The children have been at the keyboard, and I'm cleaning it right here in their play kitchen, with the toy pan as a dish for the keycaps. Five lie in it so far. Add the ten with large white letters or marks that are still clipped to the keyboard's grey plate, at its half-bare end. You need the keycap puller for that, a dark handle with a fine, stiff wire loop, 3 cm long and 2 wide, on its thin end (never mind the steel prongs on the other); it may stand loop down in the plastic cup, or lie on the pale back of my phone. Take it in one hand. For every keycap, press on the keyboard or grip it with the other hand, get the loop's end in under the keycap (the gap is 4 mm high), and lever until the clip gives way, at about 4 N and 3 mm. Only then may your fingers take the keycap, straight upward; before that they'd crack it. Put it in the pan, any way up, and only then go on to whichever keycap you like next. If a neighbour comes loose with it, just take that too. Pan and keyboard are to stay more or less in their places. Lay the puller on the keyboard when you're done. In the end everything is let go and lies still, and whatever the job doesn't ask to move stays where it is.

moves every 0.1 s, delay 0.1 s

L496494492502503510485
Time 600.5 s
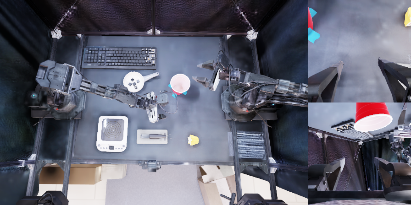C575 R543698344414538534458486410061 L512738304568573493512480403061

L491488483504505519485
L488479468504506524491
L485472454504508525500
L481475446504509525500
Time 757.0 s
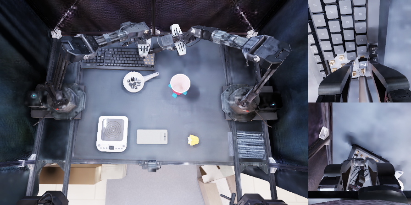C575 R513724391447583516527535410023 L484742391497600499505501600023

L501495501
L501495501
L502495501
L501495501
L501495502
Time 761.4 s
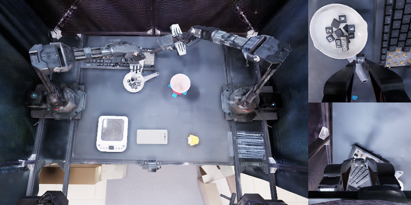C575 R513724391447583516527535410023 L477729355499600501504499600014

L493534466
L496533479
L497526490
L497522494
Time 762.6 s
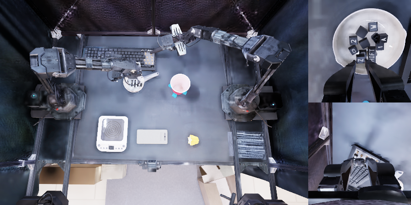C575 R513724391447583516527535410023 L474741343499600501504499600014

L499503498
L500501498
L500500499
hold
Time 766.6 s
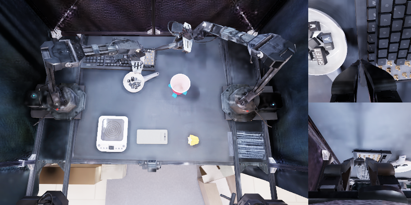C575 R521725393439579507494504400023 L477740367498600500505500600000

hold
hold
hold
hold
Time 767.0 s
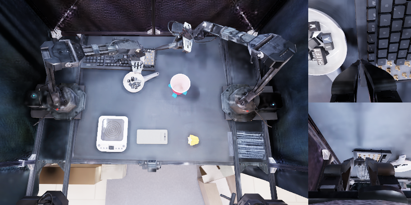C575 R521724393439579507494504400023 L477740367498600500505500600000

hold
R501504502 L500503500
R502508503500499500490 L500507500499500501500
R501512502 L498510499
R501515502498499500490 L498512499
R500515501 L498509499
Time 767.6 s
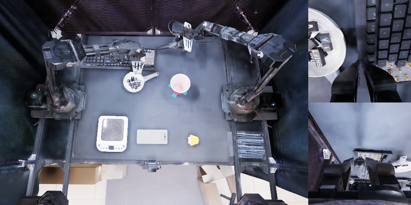C575 R522725393438578507495505400023 L477742367498600500505500600000

R500514501 L498506498
R500511500 L497504498
R500508499 L496504498
R500507499 L496504497
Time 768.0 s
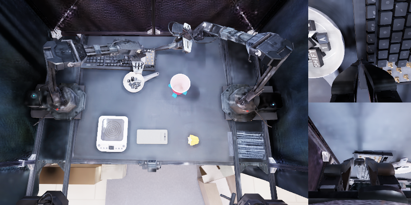C575 R521727394438578506495504400023 L478743368499600501505500600000

R500507499 L496504498
R500507499 L497503498
R500505499 L497502498
R500503499 L497502499
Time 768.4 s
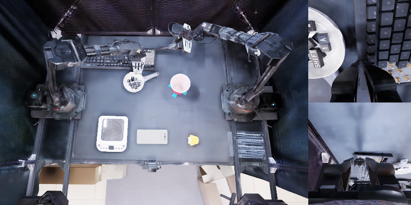C575 R521728394438579506495504400023 L478743367498600500505500600000

L498502499
L498502499
L498502499
L498502499
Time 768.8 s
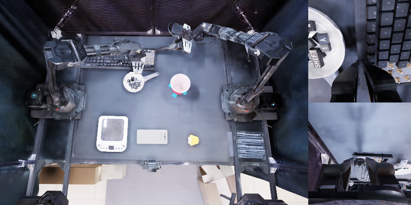C575 R522729394439579506495503400023 L478743367499600500505500600000

L499501499
L498502499
hold
L498502499
L498502499
L498502499
L498502499
L498502499
R498500499 L498502499
R495501496500501499490 L498502499
R495500497 L498502499
R495501495 L498502499
R497500499506493499490 L498502499
R497499502512487499490 L498502499
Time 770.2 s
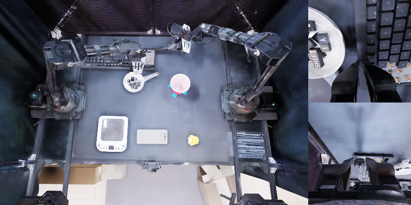C575 R521729394439579507494504400023 L478743367499600500505500600000

R497498504516484499490 L498502499
R497497505517483499490 L498502499
R497497505517482499490 L498502499
R497496505517482500490 L498502499
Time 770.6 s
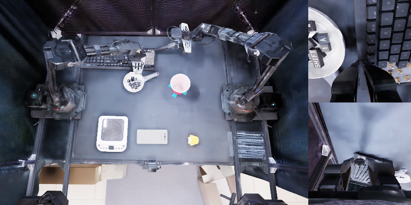C575 R520729396438578510513523404023 L478743367499600500505500600000

R498497502511488500490 L498502499
R498499499504495500490 L498502499
R497499497 L498502499
R497499497 L498502499
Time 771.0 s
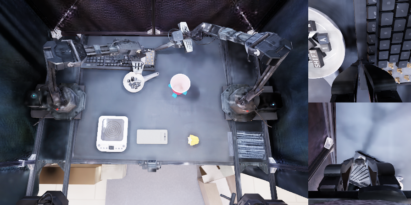C575 R520728398437577512524535409023 L478743367499600500505500600000

R498500497 L498502499
R498500497 L498502499
R498500497 L498502499
R498500497 L498502499
R498500497 L498502499
R498500497 L498502499
R498499498 L498502499
R498499498 L498502499
R498500497 L498502499
R499500498 L498502499
R500500498500498500490 L498502499
L500495500500499500500
L502488501501499498500
L504480502502500496500
L506473504503500494500
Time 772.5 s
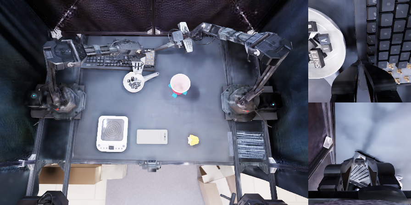C575 R520728397437577511525534410023 L477743367498600500505500600000

L511470515502500496524
L513472525501500499524
L519476541500499500517
L523483549500499502500
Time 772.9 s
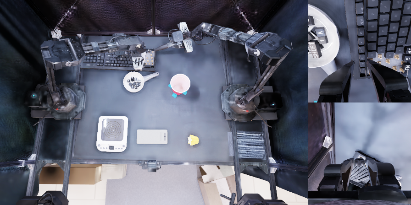C575 R520728397437577511526534410023 L480736372500600500505500600022

L524489552
L525492551
L521499542
L517503533
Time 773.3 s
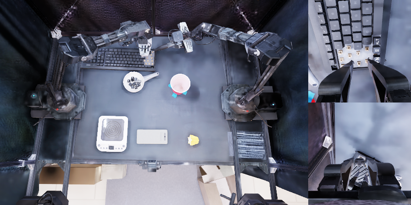C575 R520728397437577511526534410023 L486735388496600499504501600023

L511503519
L508501509
L506496505502500497500
L507492504502501497500
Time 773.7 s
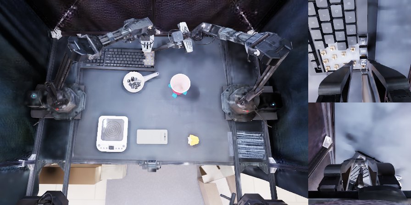C575 R520728397437577511526534410023 L488739394496600498504502600023

L505492503
L505492503
L505492503
L505492503
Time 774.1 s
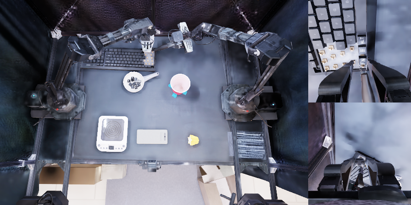C575 R520728397437577511526534410023 L488739394497600499505501600023

L504492503
L503494502
L502495501
L501496500
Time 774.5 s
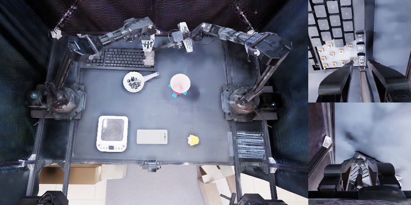C575 R520728397437577511526534410023 L489738395498600500505500600023

L501497500
L501497500
L501497500
L501498500
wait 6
L500501501
L500503501
L500506500
L500508500499500501500
L499510500
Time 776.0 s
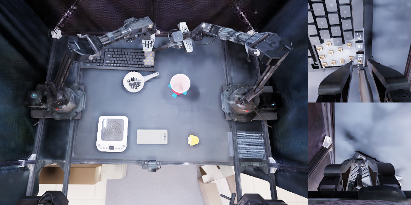C575 R520728397437577511526534410023 L490738395499600500505500600023

L498511500
L498512500
L497513499
L497513499
L497513499
L497513499
L497513499
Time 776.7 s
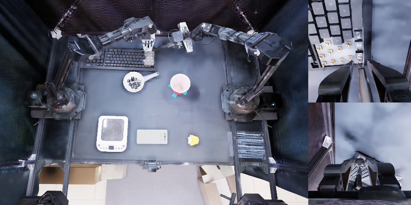C575 R520728397437577511526534410023 L490738395499600500505500600023

L497509499
L498506500
L498504500
L498502500
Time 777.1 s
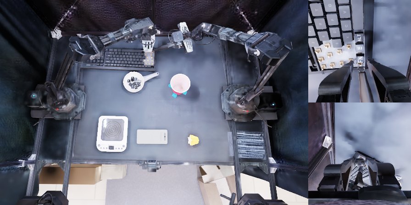C575 R520728397437577511526534410023 L490740395498600500505500600023

L499501499
hold
L499503499
L499504499501500499500
L499504499
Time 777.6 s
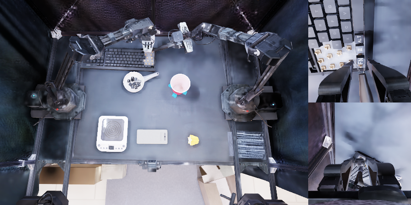C575 R520728397437577511526534410023 L489741395497600499505501600023

hold
L501497500
L501497500
L501497500
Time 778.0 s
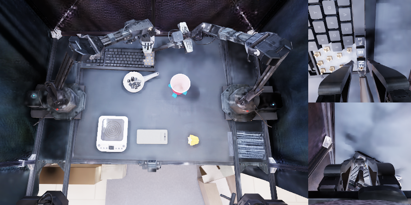C575 R520728397437577511526534410023 L489742395498600500505500600023

L501497500
L501497500
L501497500
L501497500
L500497500
L500497500
L500497500
L501498500
L501498500
hold
L501498500
L501498500
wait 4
L500498500
L501496500
L501496501500500499485
L502496501500500499485
L502497501501499499491
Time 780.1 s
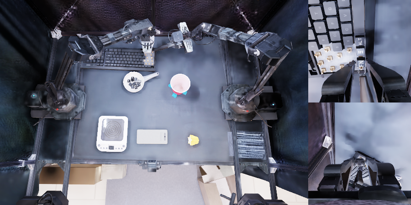C575 R520728397437577511526534410023 L489741395498600500505500600016

L502497501500499499494
L502497501500500499494
L502497501500500499494
L503484503502500497490
L505471504503500495490
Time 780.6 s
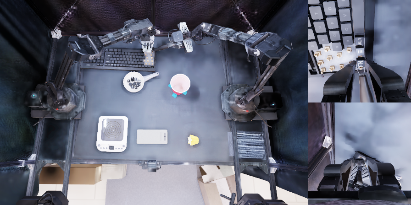C575 R520728397437577511526534410023 L489741395498600500504500600014

L504476503503500495490
L502488502
hold
L499503500
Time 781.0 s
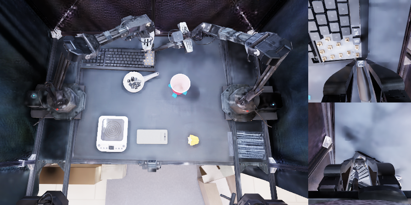C575 R520728397437577511526534410023 L491733396503600503504497600014

L499503499
L499504499
L499503500
L499503499
L499503499
L499503499
L499503500
L499503500
L500502500
L500502500
hold
L493495489
L486489478499500502490
L479483463
L475482452
